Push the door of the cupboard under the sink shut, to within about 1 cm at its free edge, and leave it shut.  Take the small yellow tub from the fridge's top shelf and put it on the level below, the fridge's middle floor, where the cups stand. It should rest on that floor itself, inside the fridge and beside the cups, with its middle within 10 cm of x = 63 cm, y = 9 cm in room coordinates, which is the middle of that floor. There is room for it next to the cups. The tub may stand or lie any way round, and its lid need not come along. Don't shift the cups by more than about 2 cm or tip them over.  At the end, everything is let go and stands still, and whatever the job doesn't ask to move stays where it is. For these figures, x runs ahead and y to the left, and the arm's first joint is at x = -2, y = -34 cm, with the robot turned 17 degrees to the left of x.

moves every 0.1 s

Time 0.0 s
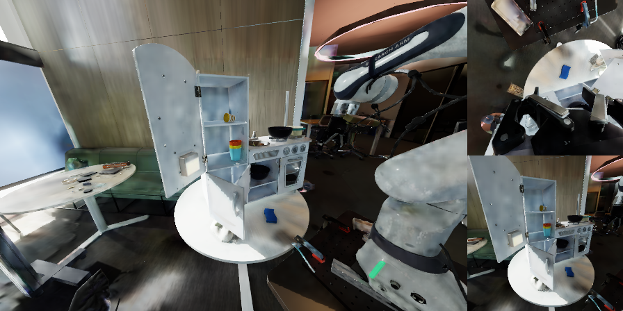C519 R614553402483599504403484484087e632465282

R485502500501499500494
R471503500502497499494
R456505499504496499485
R447506499504496500489
R445507498505497500492
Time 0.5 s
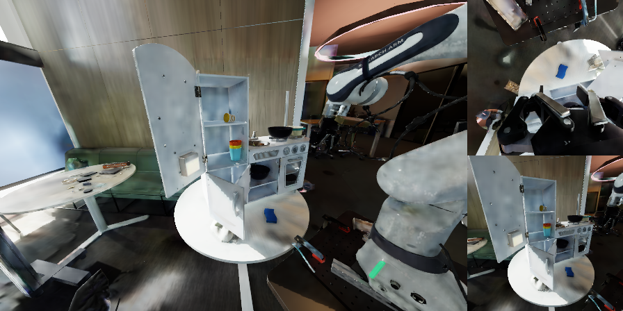C519 R605554402485599505403486479070e632465282

R458505497504498501500
R459505497504498501489
R457505498504498501489
R451505498504498501492
R459505498503498501500
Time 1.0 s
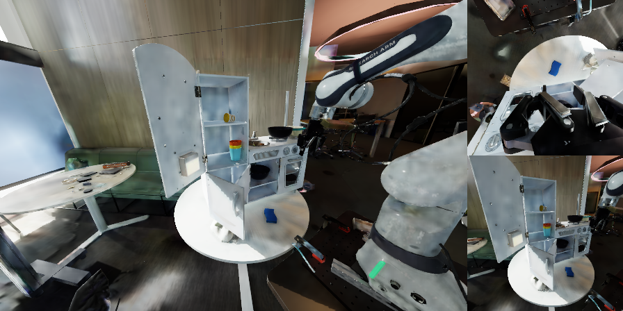C519 R588556402486598510404489473059e633465284

R458506498503498501490
R456506498503498501489
R451506498503498501490
R459506498502498501500
R458506498502498500490
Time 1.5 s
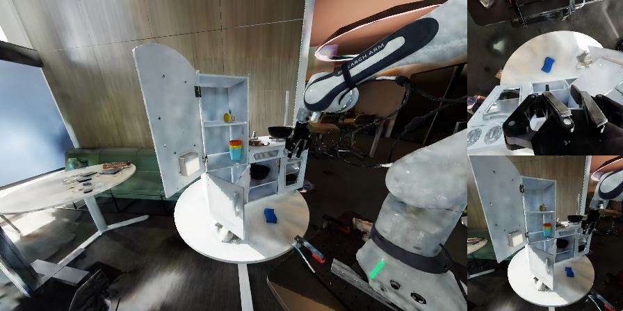C519 R574557401486598513406491468049e632463288

R456506500503498500490
R450505500503497501493
R457503500502498501500
R456503501502498501489
R454503502502498500489
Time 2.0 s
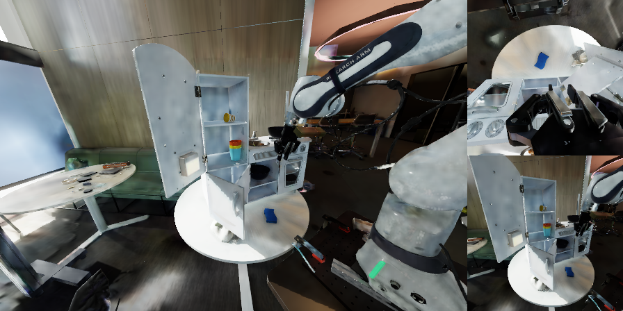C519 R559560401486597518407493463032e628460293

R448503502503497500492
R456503501
R455504501502498501490
R454504502502498500490
R449504502503497500492
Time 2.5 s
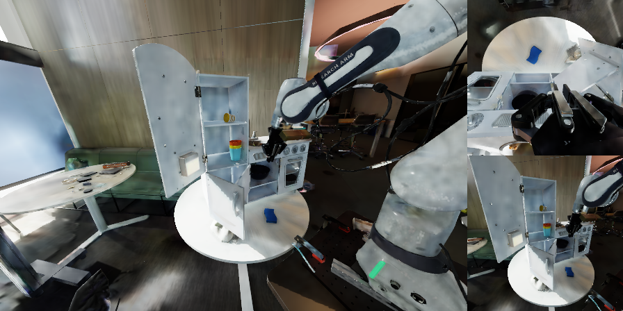C519 R544561401485597521409495459017e623458300

R457503502502498500500
R456504502502498499490
R455504504503497499490
R450504504504497499492
R458504504503497499500
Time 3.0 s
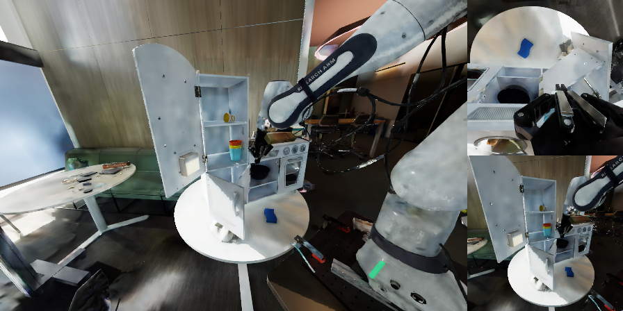C519 R528562400484596524411497454007e615456307

R457506506503498499493
R456507509503498499494
R452508511504498499494
R449511515503499500500
R449514519503500500500
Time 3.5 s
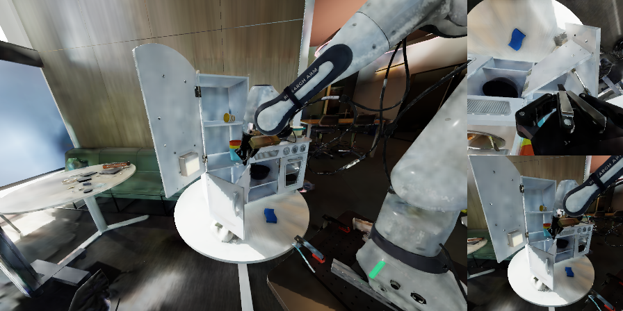C519 R512565401484595527413500451001e607456317

R455514521
R461524521502501501499
R467533520
R476531516
R485537511
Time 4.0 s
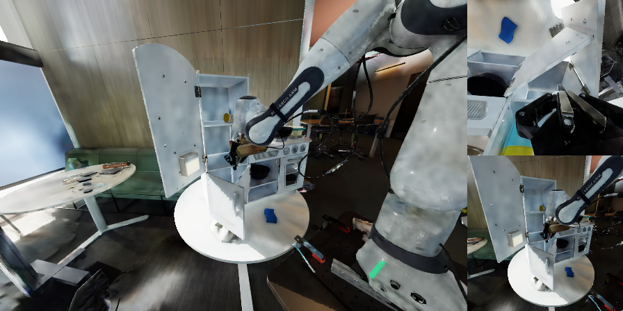C519 R501574406484594529413500451001e598459330

R491539507
R495531505
R511523499
R525515494
R530508493502501500499
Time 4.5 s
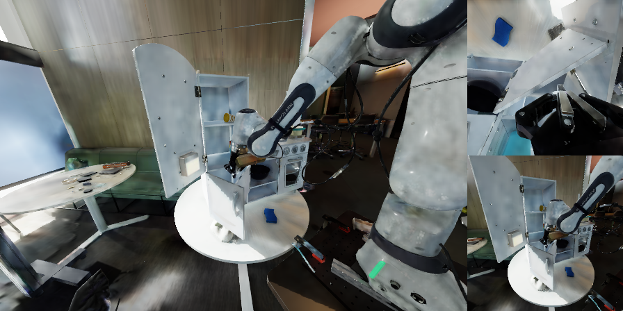C519 R501585406483595528413499451001e595461336

R541502489504501498499
R549496487506502496499
R552492486507502495499
R558491489508503494499
R561491492508503492499
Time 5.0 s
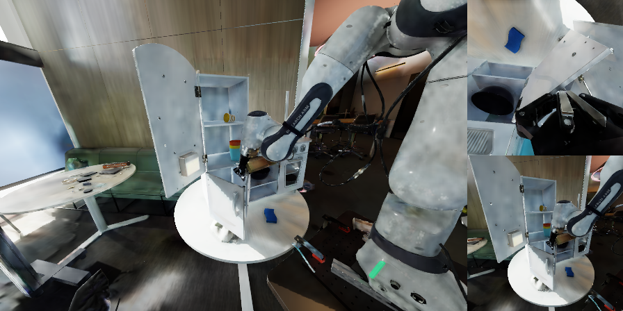C519 R514587402488594532413505451001e599459330

R560492496508503492499
R561493502508503491499
R562493507509503490499
R559493510509503490499
R558493516509503490499
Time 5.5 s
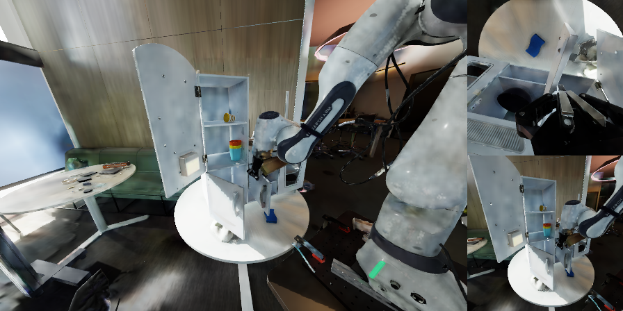C519 R530586402497592538413516453001e605457322

R556492521510503490499
R552493524510503490499
R549493529510502491499
R545493533511502492499
R541494534511502493499
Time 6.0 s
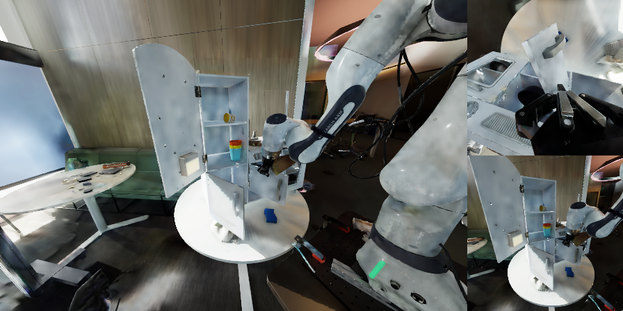C519 R547586412507587548415531457001e607456320

R536494538510501495499
R531495541509501498499
R524496543508501500499
R516498547508500502499
R509500550507500503499
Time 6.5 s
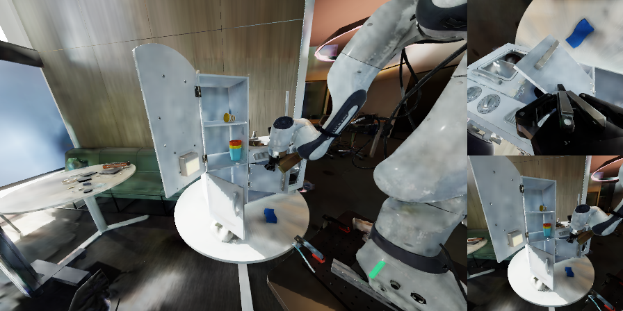C519 R558584426511581558416539461001e607457324

R504501550506499504499
R500502537503500504499
R497503533502500503499
R495502529502500503499
R494500528503499502499
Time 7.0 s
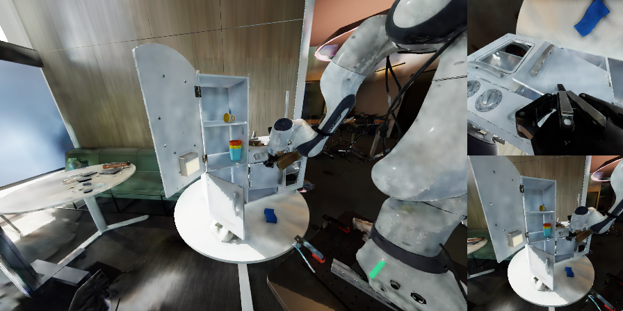C519 R559584437509579561415538463001e606458333

R495500526503499502499
R497500520
R497500517
R498500515
R498500515
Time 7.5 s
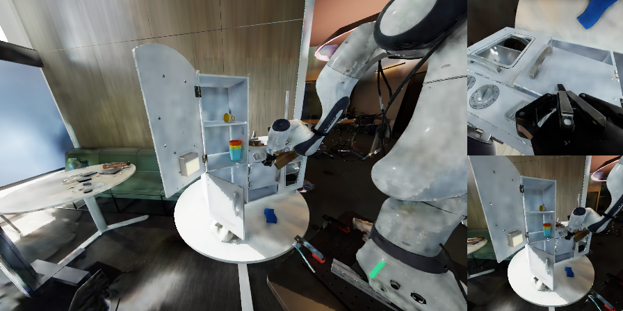C519 R558584443507578562415538463001e605459338

R498500516
R498500516
R499500516
R500500513
R501499510
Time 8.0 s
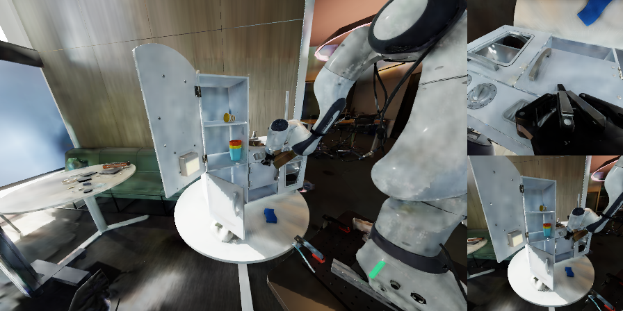C519 R557585446507578562415537463001e605460339

R500498510
R500497510
R500497510
R500497510
R500497510
R500497510
R502491498
R503485486
R502472468502500501499
R501459451502500502499
R493445444503500504514
R487435444504500506511
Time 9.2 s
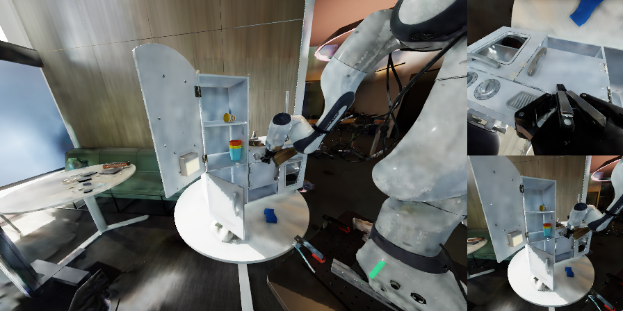C519 R554578439504578562414534463004e606458331

R480430453504500508520
R476429461504500509511
R473432468504500510521
R473435473504500510512
R474437475503501510523
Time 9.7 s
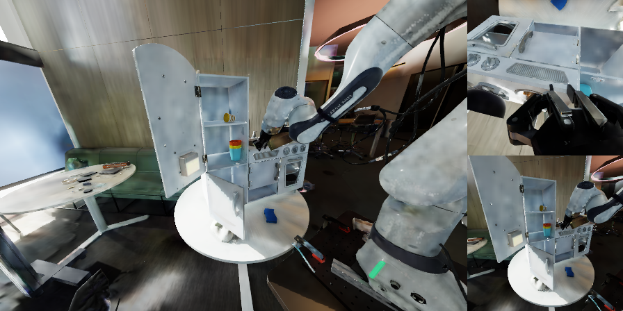C519 R539550427492574567409523464035e613456307

R473438477502501510514
R470437479502501510524
R468436481502501510515
R467437482502500510523
R466437482501500510517
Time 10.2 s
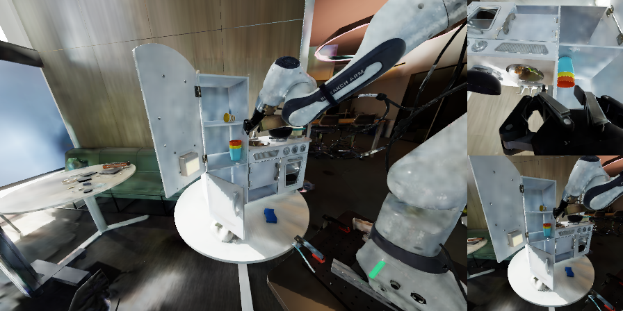C519 R525527421480568570407510465066e619458299

R464438486501500511519
R463439489501501511511
R461444500502501512515
R459448508501501514506
R462463515500502513506
